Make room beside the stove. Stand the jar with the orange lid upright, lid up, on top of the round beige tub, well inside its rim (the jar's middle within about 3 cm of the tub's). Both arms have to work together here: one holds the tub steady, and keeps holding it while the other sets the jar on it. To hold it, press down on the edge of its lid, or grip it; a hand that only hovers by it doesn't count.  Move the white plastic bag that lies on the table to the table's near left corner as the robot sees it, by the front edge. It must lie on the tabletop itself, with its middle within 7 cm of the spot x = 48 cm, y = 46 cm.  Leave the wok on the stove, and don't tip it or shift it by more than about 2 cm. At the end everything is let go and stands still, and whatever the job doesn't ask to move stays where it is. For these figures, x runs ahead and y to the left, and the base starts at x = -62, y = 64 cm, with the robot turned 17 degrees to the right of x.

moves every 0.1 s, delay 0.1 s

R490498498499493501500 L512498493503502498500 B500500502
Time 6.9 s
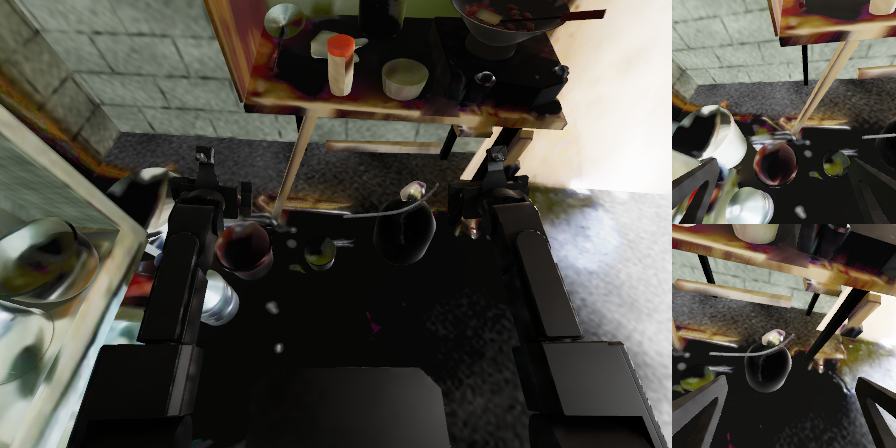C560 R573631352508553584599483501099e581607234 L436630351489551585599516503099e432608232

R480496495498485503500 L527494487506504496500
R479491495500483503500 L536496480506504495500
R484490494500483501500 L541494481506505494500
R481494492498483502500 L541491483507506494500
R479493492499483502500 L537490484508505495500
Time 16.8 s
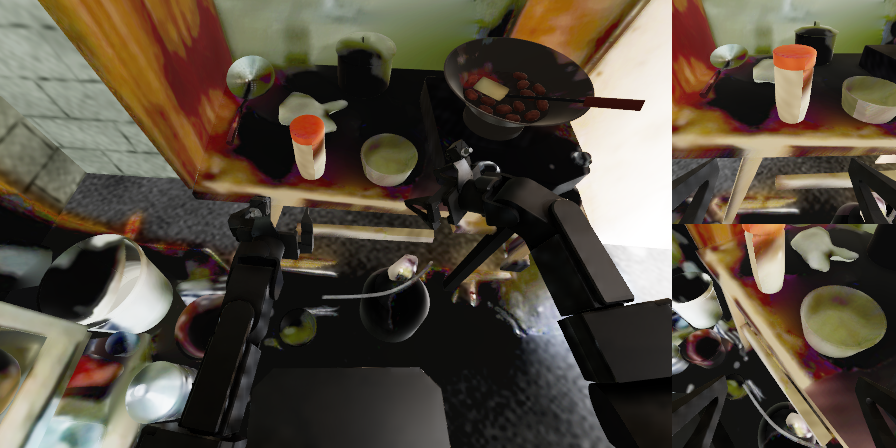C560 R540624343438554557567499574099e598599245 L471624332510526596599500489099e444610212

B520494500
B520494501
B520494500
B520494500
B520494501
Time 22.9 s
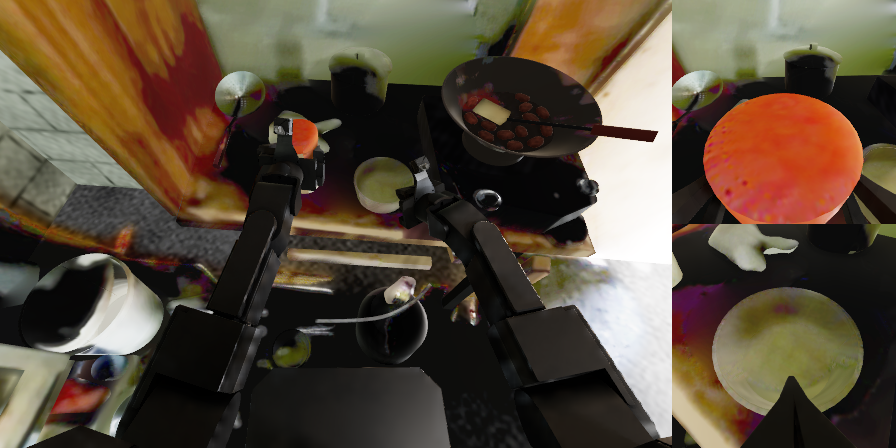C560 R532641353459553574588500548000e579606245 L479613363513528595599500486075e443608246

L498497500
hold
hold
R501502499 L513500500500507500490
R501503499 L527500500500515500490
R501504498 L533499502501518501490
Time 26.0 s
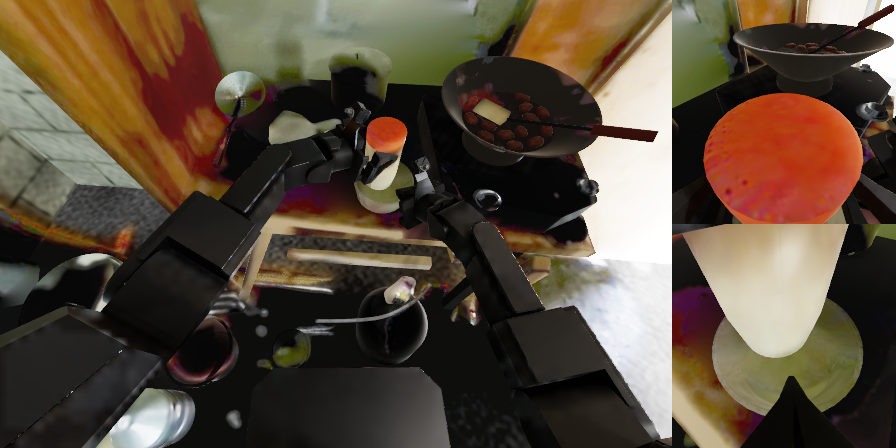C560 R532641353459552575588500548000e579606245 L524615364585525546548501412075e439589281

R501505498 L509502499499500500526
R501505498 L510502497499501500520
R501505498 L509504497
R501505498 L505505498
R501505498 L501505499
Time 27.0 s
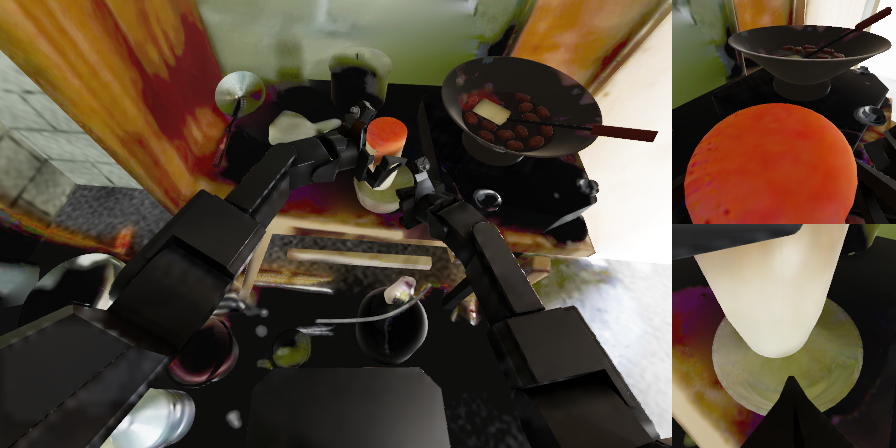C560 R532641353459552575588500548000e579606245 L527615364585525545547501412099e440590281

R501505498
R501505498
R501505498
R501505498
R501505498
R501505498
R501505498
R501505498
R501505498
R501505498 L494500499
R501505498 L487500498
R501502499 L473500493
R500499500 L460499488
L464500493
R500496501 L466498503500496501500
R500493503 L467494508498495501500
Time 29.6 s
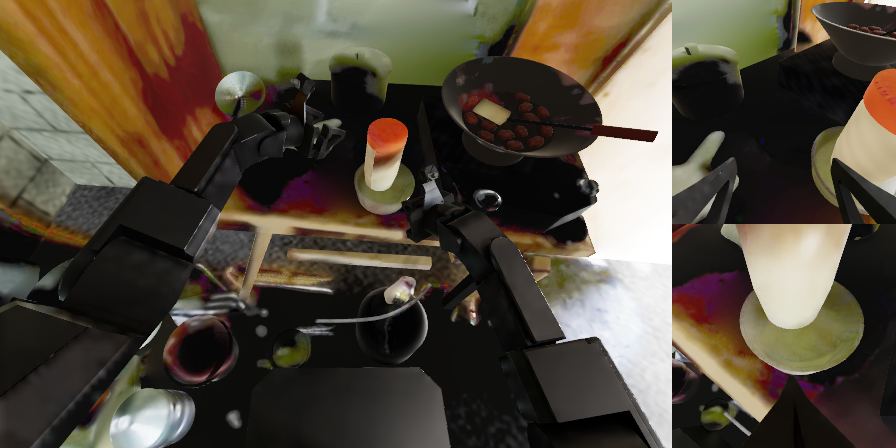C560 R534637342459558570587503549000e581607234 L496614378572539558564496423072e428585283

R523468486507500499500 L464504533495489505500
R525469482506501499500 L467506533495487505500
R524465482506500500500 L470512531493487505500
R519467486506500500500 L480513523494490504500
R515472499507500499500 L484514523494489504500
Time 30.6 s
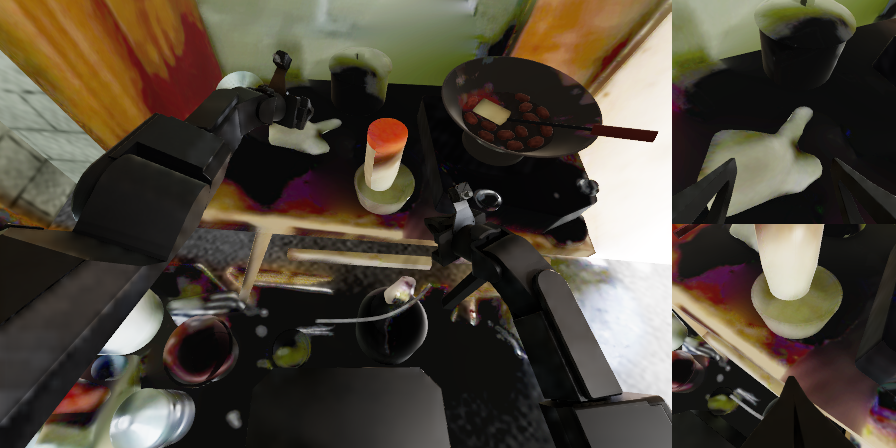C560 R543631328459557571587503549000e588606220 L475623404540559570588496453072e437568300

R506476508504500499500 L487507507493493504500e512483514
R503487508506500500500 L492510501
R501501507503500500500 L492521496
R501500507 L494518498
R501487507503500501500 L491506504498496502500
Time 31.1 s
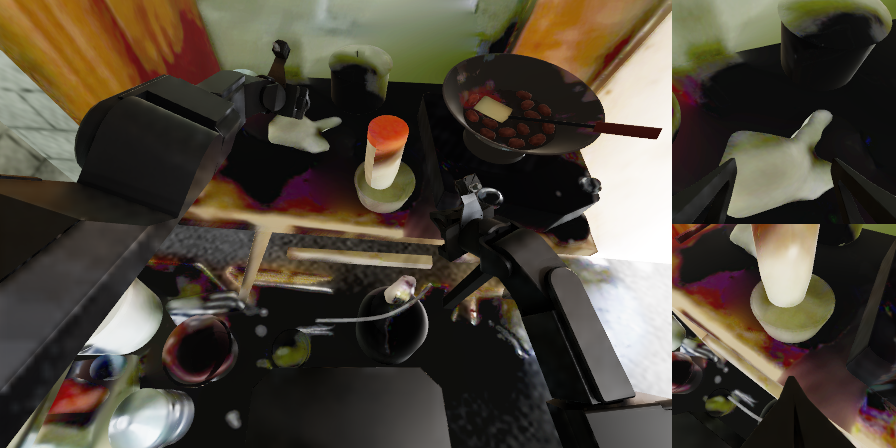C560 R544625328459557572587501549000e589605220 L473622408533564570591497460072e443557307

R501486508504500501500 L491505504498496502500e504496506
R502490509505500500500 L497504503
R502497508504500500500 L499506503
R503489508503500500500 L496504504499497501500
R503490508503500500500 L495506503499497501500
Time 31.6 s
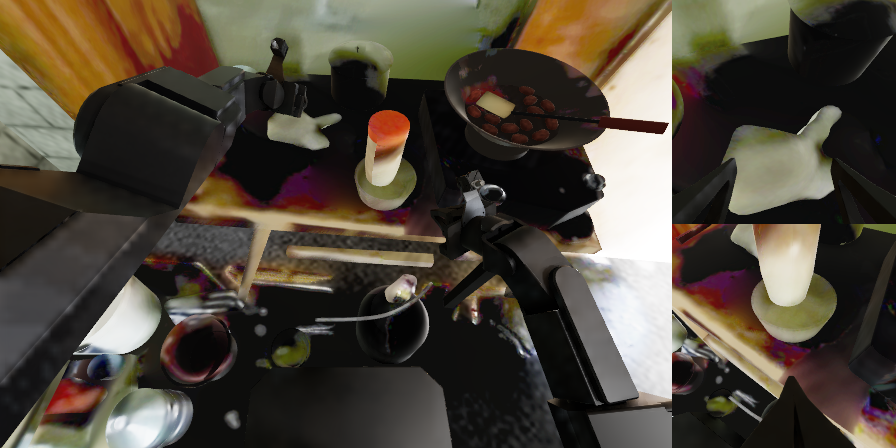C560 R543623327459557571587502549000e589605220 L471622409529566569593498463072e444554308

R502492509504500500500 L499506503
R502488508504500500500 L497501506499498500500
R502491508504500500500 L497504505
R502495509505500500500 L499506505
R502494508503500500500 L498507504500498500500e500511501
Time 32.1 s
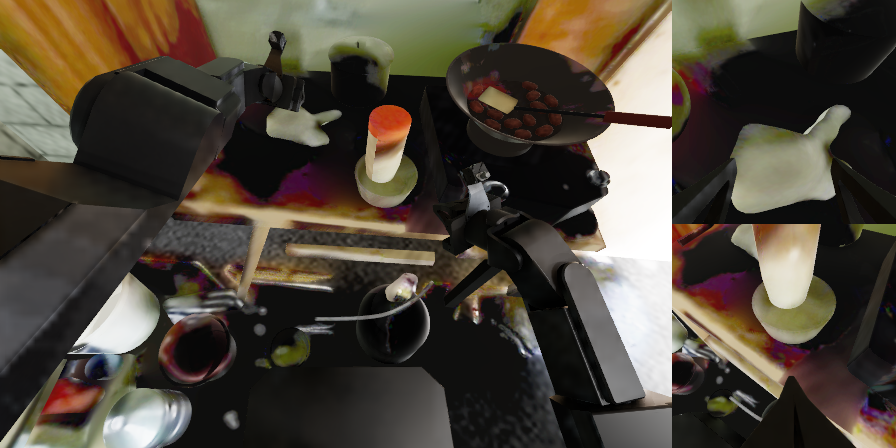C560 R543619328459556572587502549000e589605221 L470619410526568569594499465072e445552309

R503497507503500500500 L498511502e499514500
R502490509505500500500 L498504505500498500500
R503496507504500499500 L499506505
R502489508504500500500 L499499507501499500500
R502494507503500500500 L500504506
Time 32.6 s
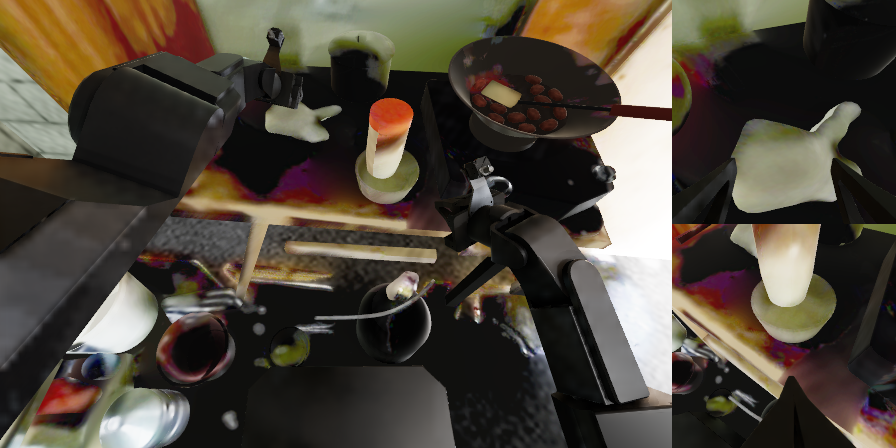C560 R544616328459557571587502549000e589605221 L468618411523570568595500468072e445551309

R502495508505500500500 L501504504
R502491508504500500500 L499501505500498500500
R503495506 L500502504
R502492508505500500500 L501501504
R502489507504500500500 L499500504500499499500
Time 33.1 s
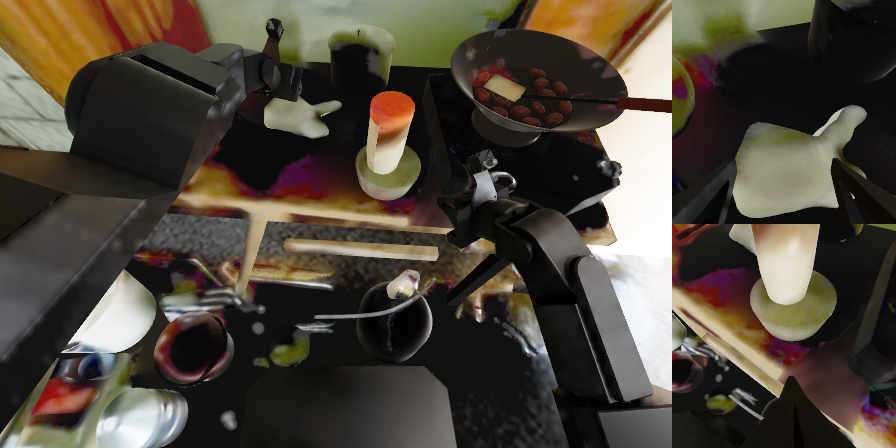C560 R544613328459557571587502548000e589605222 L468615412521570568595501470072e445549310

R502493506 L498504503
R502488508505500500500 L497500506500498500500
R502494507504500500500 L497505504
R502495506504499500500 L499506503e499510500
R502496506503500500500 L500507501
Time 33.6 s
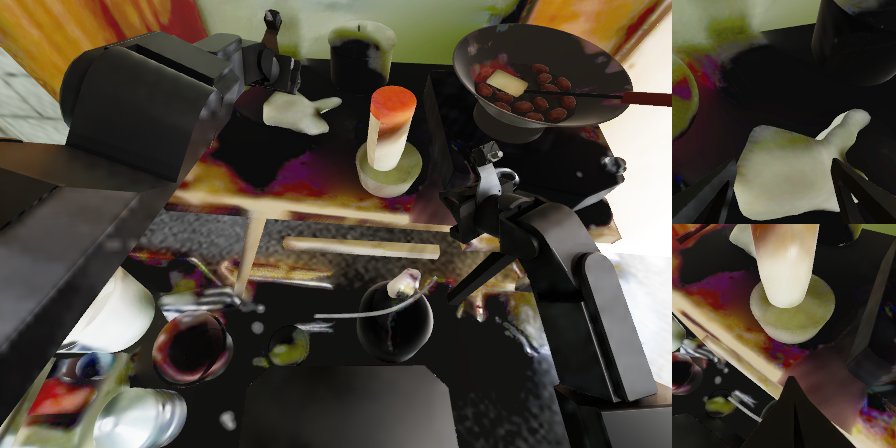C560 R544609328459557572587502548000e589605223 L467612414520571568596501471072e445547311

R503493507504500500500 L500504501
R502491507504500500500
R502491506
R502491506
R502490506
R502491506
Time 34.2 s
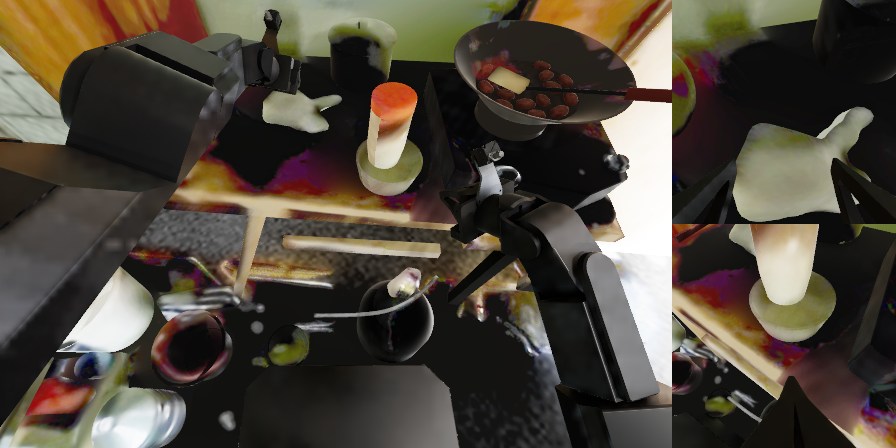C560 R544609328459556572587502548000e590605223 L467612414520571567596500472072e445547311

R502492505
R501496502
hold
hold
hold
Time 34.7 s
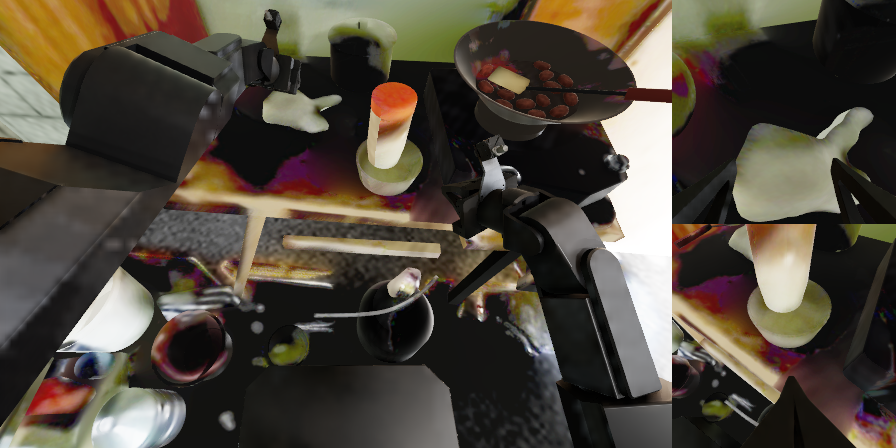C560 R544607329459555573587501548000e590605224 L467612414520571568596500472072e445547311

hold
L503497503
L504500503
Re501509508 L504505502
R500503500e501511507 L505508501
R499504499e500511506 L504511500e500515499
R498502500 L502515497e497521497
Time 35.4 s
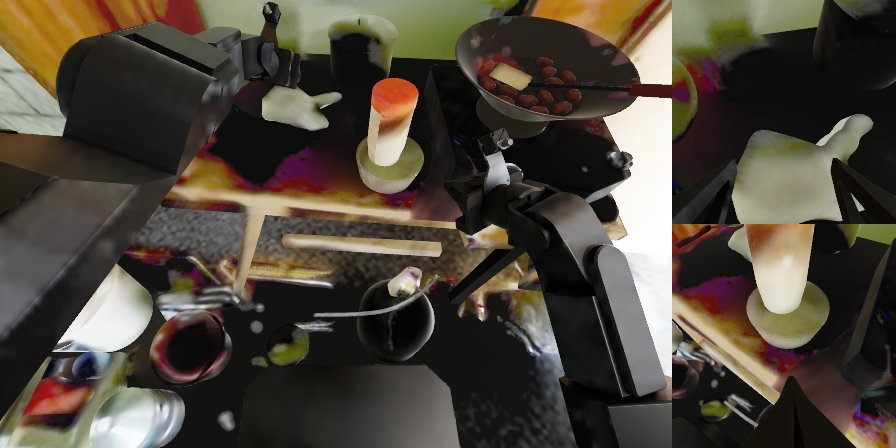C560 R545604330459555573588500548000e590605225 L467609415520569569596500472072e446545311

R499503500 L502516499
R499502500 L500511500500500501500
L499506502
Re500511510 L499508501
Re500512509 L498510500
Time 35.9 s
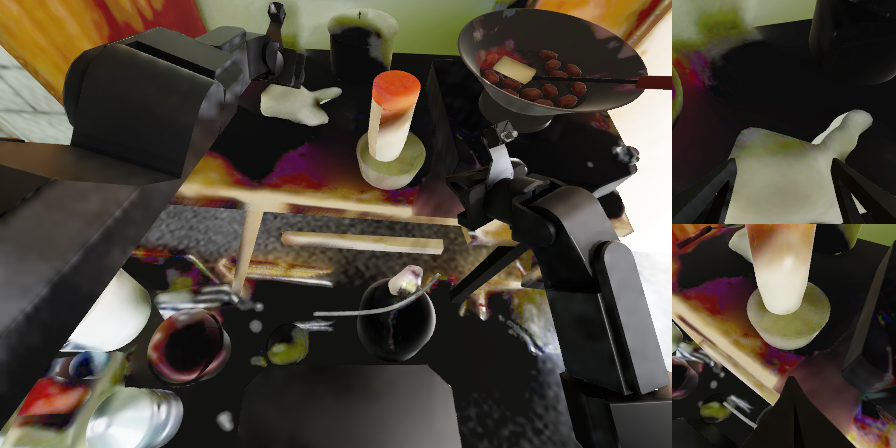C560 R544601330459554574587500549000e590605227 L470609415520570568596500471072e446547311

Re499513508 L498511502e499508502
R500507500e498515505 L491518500e501502504
R499508499e498515504 L484525496497500506500
R498504500 L492517499
R497503500 L491515500
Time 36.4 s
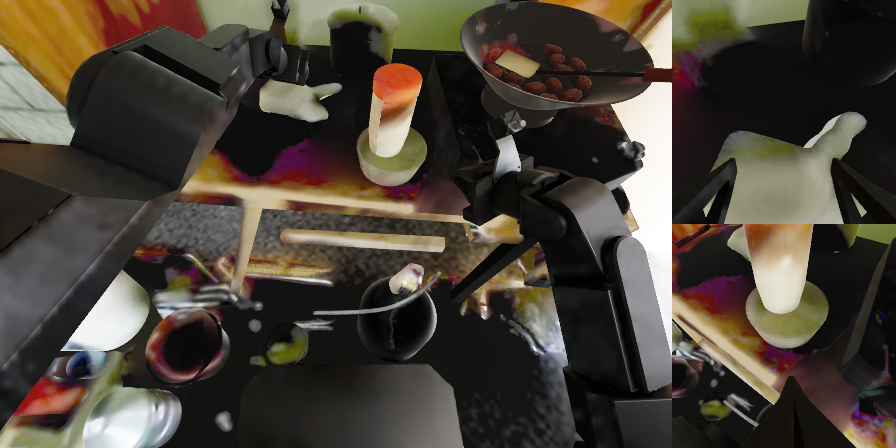C560 R545597330460555573588500548000e591604229 L472608415522570568596498471072e446548311

R498504500 L492514501
R499505499 L492513501
R499504501e499515507 L493513501
R499505500e499515505 L493516500
R499505500 L495512502
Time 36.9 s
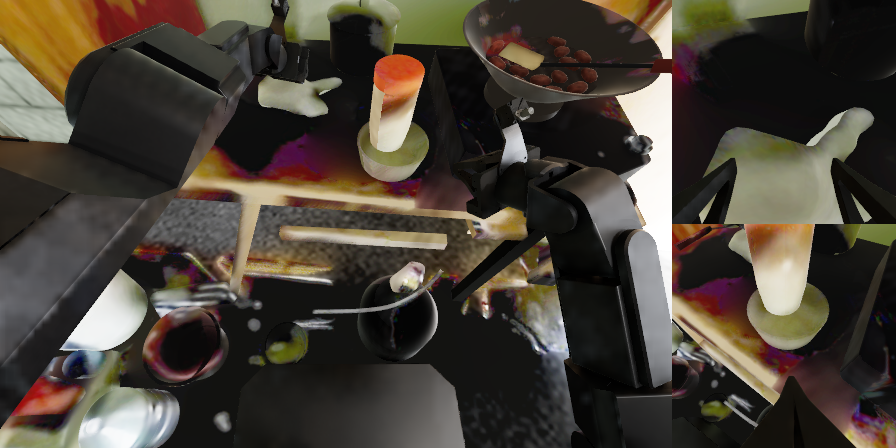C560 R544592330459554573587500548000e591604231 L472606415521570568596499471072e446547311

R499505500 L493516500
R499505500e499514508 L493517500
R499505500e499514506 L494518499
R499505500 L494518499e500513500
R499506499 L495520499
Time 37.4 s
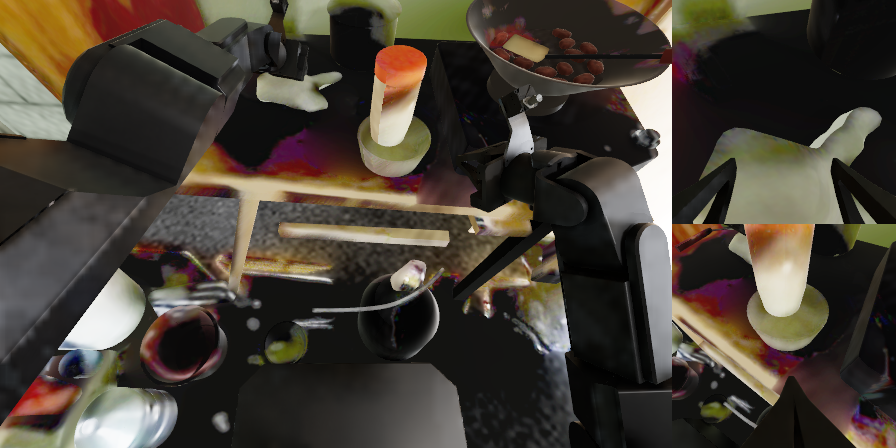C560 R544589330459554574588500548000e591604233 L472605416521569569596499471072e446547311

R499504500 L495519498
R499504500 L494521498
R500507499e499514505 L494522497
R499504500 L494520496
R499506500 L494520495
